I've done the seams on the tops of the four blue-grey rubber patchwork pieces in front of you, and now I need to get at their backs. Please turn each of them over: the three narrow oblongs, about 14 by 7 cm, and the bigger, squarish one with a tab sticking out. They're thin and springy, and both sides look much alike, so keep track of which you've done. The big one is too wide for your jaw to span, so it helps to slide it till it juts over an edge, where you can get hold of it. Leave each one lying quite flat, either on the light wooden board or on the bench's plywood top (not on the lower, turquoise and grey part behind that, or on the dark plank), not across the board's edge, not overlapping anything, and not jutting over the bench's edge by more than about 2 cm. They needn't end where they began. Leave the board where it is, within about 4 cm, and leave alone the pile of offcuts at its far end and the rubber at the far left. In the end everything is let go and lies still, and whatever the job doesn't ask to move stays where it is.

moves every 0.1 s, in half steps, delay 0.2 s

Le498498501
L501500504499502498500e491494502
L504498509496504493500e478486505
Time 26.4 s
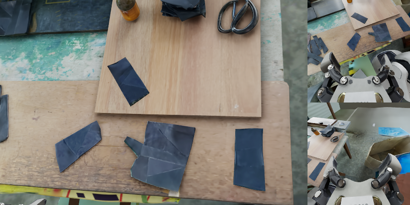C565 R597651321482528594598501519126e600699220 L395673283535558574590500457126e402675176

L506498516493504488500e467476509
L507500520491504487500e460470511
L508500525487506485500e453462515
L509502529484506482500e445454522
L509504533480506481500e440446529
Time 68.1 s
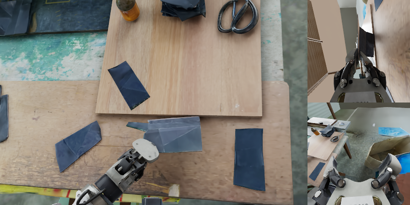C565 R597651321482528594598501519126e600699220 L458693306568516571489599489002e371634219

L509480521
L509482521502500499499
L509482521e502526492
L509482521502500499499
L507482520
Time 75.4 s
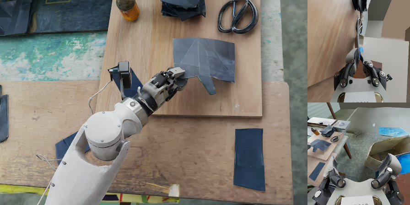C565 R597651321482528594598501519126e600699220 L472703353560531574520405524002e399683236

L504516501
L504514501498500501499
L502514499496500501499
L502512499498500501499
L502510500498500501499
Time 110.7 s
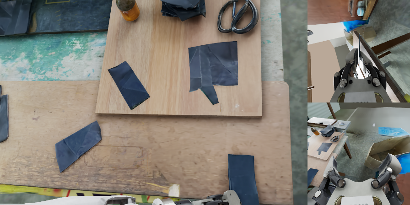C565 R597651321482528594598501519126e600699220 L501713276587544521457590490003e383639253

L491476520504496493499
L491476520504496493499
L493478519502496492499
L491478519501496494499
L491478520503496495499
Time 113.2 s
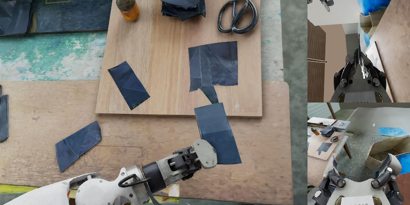C565 R597651321482528594598501519126e600699220 L491686299590515541486599494003e376634241

L489476522503496495499
L489478518504496493499
L493488511
L497496503
hold
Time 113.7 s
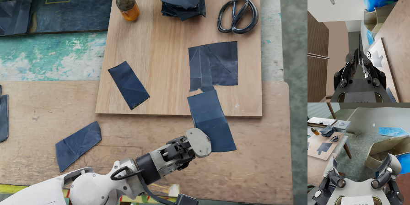C565 R597651321482528594598501519126e600699220 L489681303589511544490599496003e375633240

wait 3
L500500500474496488499
L500500500448494475499
L502500499428492464499
L502500499416490457499
L503500497408490453499
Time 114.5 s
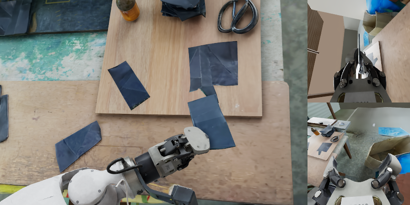C565 R597651321482528594598501519126e600699220 L488681304589511545508592463003e375633240

L501498496405490452499
L501498496403490452499e497514487
L503498497405490450499e497516487
L502498499405490450499
L500500500403490452499
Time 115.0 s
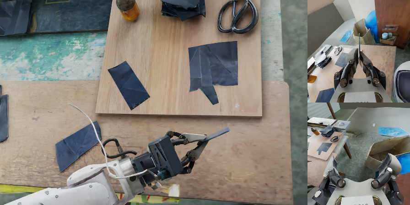C565 R597651321482528594598501519126e600699220 L489681303589510544542518411003e375635239

L500500500405490452499
L500500498405490452499
L500502498406490453499
L500500498410490456499e498514491
L503502497419492460499e498514489
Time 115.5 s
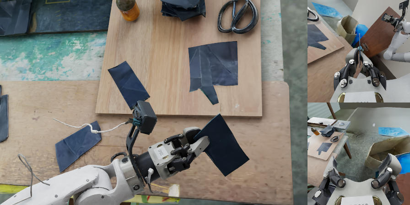C565 R597651321482528594598501519126e600699220 L488681304589510545537426443003e375636238

L500498498427492462499
L500500498442494469499
L502500499452494476499
L501512502472492489499
L503522503491490502499
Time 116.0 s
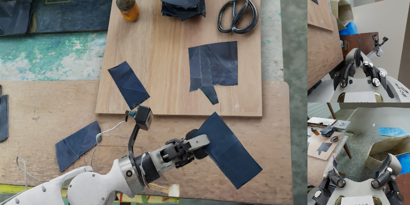C565 R597651321482528594598501519126e600699220 L488682304588511546510401503003e375638237

L505530503497488505499
L506532499495488505499
L506532499495488505499
L507518498496494501499
L507518498496494501499
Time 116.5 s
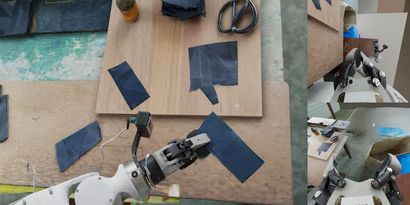C565 R597651321482528594598501519126e600699220 L488688306582516555513401509003e375640239

L503526503495490505499
L504532499494490507499
L506530499495490505499e505526503
L506530499495488505499e507528504
L504522501497490503499
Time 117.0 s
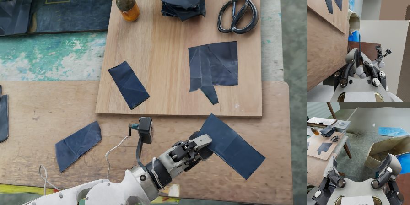C565 R597651321482528594598501519126e600699220 L488695308575522562517402514003e377644240

L506522499497494503499
L504526499495496503499
L502532499495496505499
L500534500494494507499
L502530499495494505499
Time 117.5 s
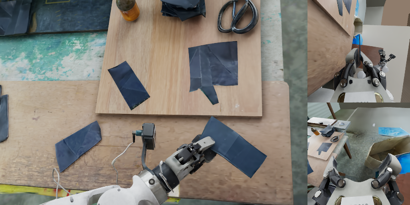C565 R597651321482528594598501519126e600699220 L488701308570527566520404518003e378648242

L504526499497494503499
L502520499
L503518497497500503499
L500520498495500505499
L502520499
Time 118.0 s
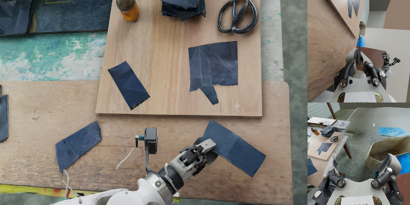C565 R597651321482528594598501519126e600699220 L488706309567530568522405521003e380650243

L502516499497500503499
L500516498
L501514496497498503499
L503512497
L505510495
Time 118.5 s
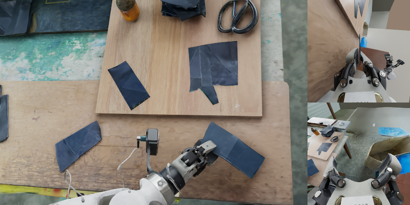C565 R597651321482528594598501519126e600699220 L488710309565535568525406524003e380651244

L503510497498502501499
L500512498
L500510498498502501499e499508494
L501510496
L500508498498500501499
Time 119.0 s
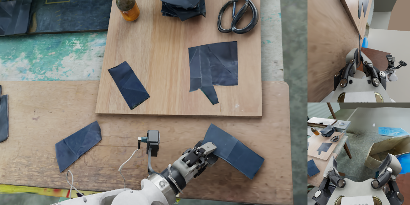C565 R597651321482528594598501519126e600699220 L488712308565537566527407525003e381652244

L500508498
L502508499498502501499
L502508499
L502508499498502501499
L502508499496502501499
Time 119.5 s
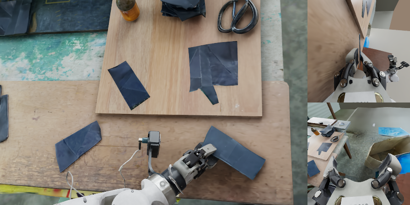C565 R597651321482528594598501519126e600699220 L488714308565539565528408527003e381653243

L502508499
L502504499
hold
hold
hold
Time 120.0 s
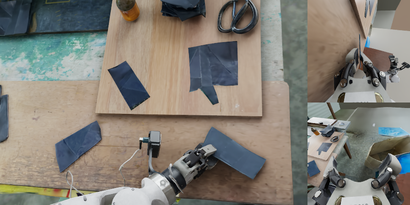C565 R597651321482528594598501519126e600699220 L488715308565540564529408528003e381653244

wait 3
L500500500500500502515
L500498500500500502515
L500496500500500500512
L500494502
L489496493
L481498485
L480500481
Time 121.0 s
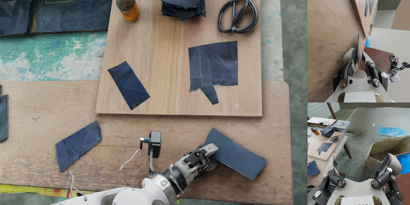C565 R597651321482528594598501519126e600699220 L487715307565540564529408528016e380652243

L482502479
L484500482
L484502482
L485500486
L485494484
